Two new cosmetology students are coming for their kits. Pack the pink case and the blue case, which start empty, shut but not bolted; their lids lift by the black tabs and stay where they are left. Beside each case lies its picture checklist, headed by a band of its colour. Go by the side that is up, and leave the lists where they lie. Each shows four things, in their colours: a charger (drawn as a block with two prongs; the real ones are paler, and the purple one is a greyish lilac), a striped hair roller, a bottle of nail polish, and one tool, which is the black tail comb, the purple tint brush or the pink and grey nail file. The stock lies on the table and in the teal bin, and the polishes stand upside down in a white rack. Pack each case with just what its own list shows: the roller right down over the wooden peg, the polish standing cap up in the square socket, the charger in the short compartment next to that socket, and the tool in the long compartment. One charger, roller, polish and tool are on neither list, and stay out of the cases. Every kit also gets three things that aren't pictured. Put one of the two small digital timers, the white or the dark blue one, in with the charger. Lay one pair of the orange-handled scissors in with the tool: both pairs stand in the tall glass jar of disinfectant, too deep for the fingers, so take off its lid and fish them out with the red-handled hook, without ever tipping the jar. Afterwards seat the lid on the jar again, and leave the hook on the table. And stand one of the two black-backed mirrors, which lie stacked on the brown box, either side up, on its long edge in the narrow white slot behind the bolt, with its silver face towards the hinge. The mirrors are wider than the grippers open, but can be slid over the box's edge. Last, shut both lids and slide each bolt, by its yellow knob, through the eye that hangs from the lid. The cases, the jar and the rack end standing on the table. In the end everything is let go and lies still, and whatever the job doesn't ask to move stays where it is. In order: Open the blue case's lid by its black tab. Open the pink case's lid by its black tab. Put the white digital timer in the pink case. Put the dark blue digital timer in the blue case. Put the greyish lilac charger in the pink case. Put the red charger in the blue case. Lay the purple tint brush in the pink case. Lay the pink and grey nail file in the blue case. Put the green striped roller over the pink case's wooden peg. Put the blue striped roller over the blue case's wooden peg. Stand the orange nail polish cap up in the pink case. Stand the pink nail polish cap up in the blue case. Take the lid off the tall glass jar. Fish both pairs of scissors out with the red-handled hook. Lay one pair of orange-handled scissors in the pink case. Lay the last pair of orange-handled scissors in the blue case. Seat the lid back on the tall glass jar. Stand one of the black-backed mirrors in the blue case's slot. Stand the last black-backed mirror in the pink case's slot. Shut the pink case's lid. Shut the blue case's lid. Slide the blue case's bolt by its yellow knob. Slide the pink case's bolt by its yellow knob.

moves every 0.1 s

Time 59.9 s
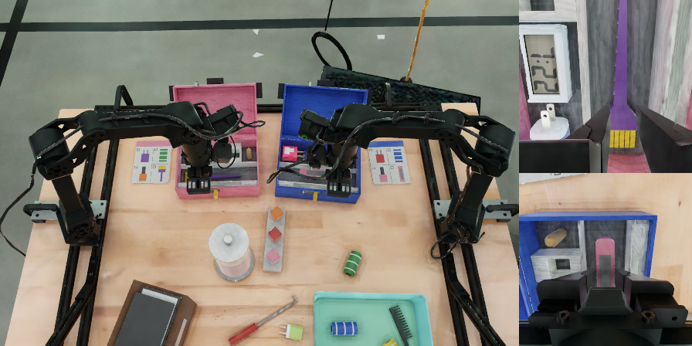C565 R547743359504600498491498400019 L463741362503600501502501400016

R500518500
R500512500
R499509500
R499505500
R500502500
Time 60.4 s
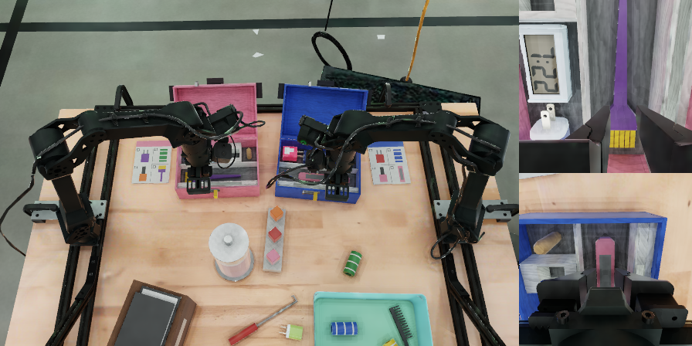C565 R546748359504600498491498400019 L463741362503600501502501400016

hold
hold
hold
R500500500500500499514
R500500500500500499505
hold
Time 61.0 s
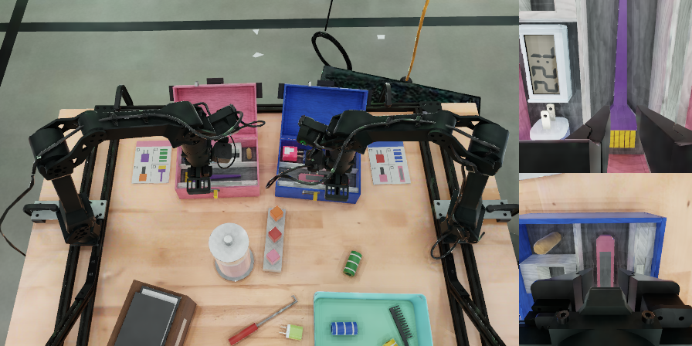C565 R546748359505600498491498400026 L463741362503600501502501400016

hold
hold
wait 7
R500489500
R500479501
R501467497498505501500
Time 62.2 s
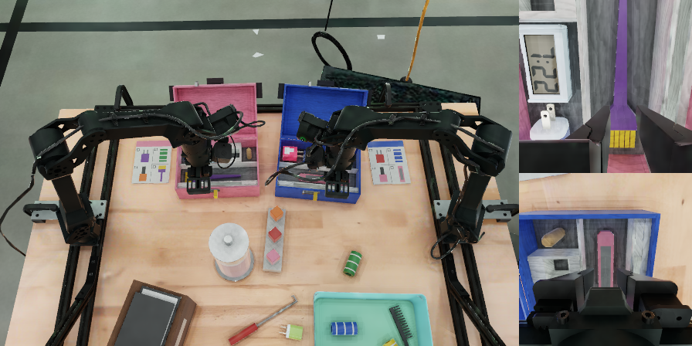C565 R546742359505600498490498401024 L463741362503600501502501400016

R502461492496509502500
R505470474488528504505
R506482458481546505505
R509494450475555502510
R510498450472555499507
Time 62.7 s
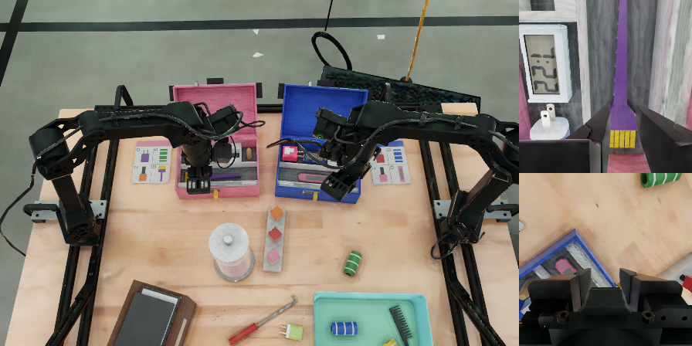C565 R549732345493597477440477423031 L463741362503600501502501400016

R511501452470553494511
R512501453468551490507
R514506454466548485510
R516510454464546482507
R512520458468538482500
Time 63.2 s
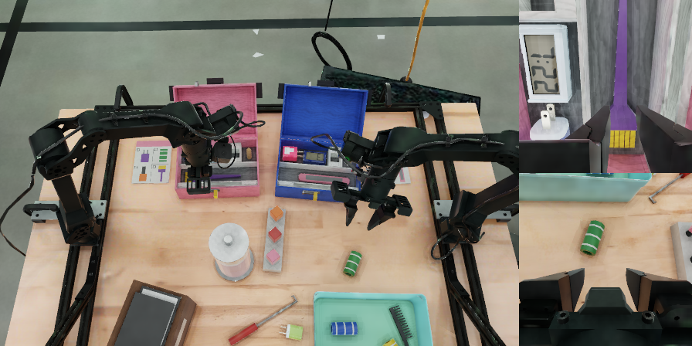C565 R557735319473576442404482521046 L463741362503600501502501400016

R510529463472530483500
R503528475484516490500
R500521486493506495500
R499511495
R500504498
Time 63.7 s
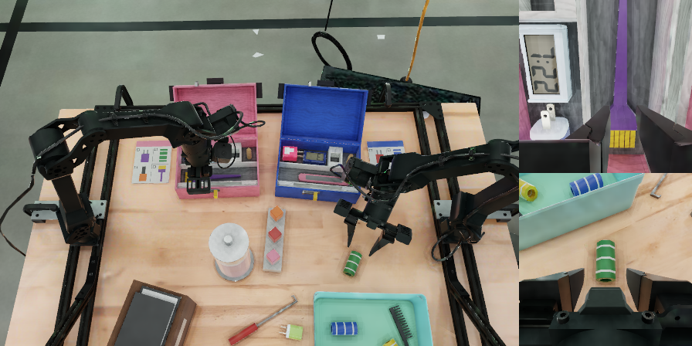C565 R558745310468568434410500543047 L463741362503600501502501400016

hold
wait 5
R499508496
R497517492
R497520491
R497518493
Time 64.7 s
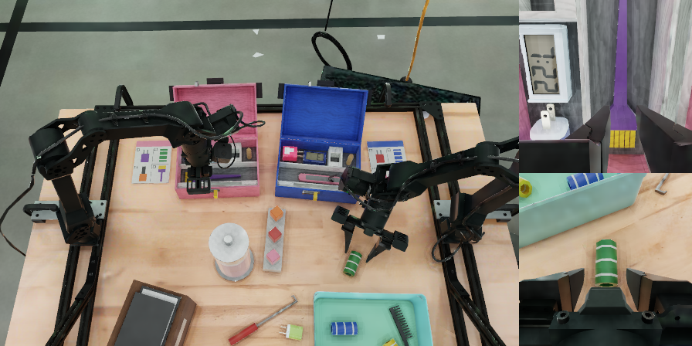C565 R557751307468568434410500543047 L463741362503600501502501400016

R498514496
R499510497
R500505498501500500467
R500502499501500500467
R500500500500500500478
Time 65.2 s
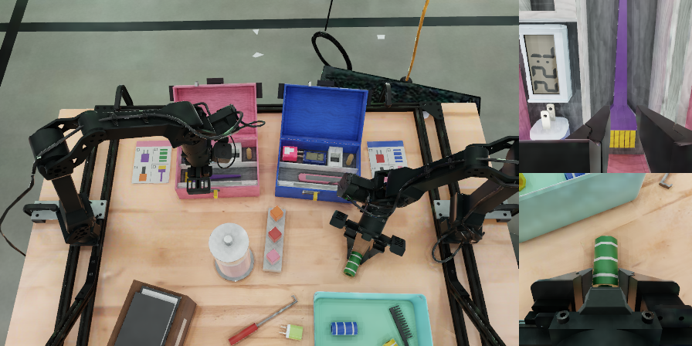C565 R557754306468569435410500543027 L463741362503600501502501400016

R500500500500500500488
R500500500500500500488
R500500500500500500488
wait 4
R500491500 L506494503497502491508
R500481500 L511488507494503482508
